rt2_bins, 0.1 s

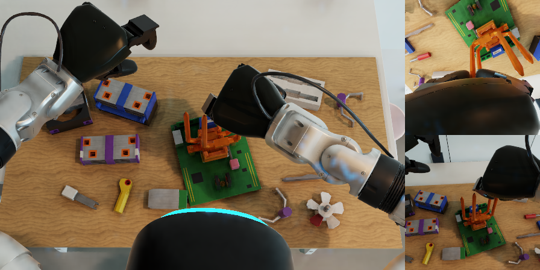R 320 -25 175, 26 -3 -97, 20 98 2, 7, tips -29 79 132, -26 92 124, -56 40 57. L 378 128 225, 41 -39 -82, 56 -60 57, 27, tips 2 65 132, 5 99 134, 43 42 57. Camera 0 0 859, 38 4 -92, 9 -100 -1

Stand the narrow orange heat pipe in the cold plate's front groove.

0 129 130 127 129 129 129 255 128 128 128 128 128 128 128 128 128 128 128 128 128 128 128 166 128 128 128 128 128 128 128 128 128
